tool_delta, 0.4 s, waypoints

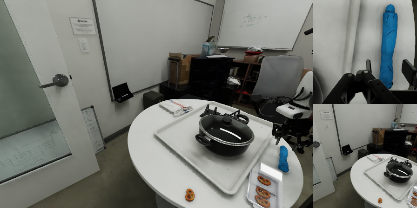R 592 451 439, 3 100 0, 74 -2 -67, 54. Camera 532, 0 47 88, 100 1 0

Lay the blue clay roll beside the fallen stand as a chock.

R498513508502498500500
